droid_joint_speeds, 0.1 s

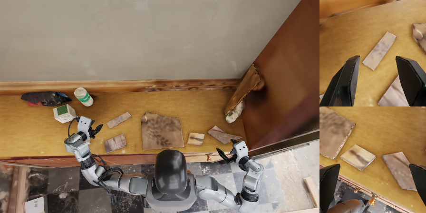R joints 23 -58 -86 -36 57 77 67, 175 -264 987, 70 45 -56, 48 -87 -10, 82. L joints -25 83 34 18 -18 58 -83, 277 363 975, 71 -37 -61, -40 -91 8, 42. Camera 21 58 1888, 36 -1 -93, 1 -100 1

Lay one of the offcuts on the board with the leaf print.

[-0.06, 0.10, 0.53, 0.04, -0.27, -0.54, 0.08, 0.00, 0.26, 0.03, 0.12, -0.05, -0.20, 0.04, 0.31, 0.50]
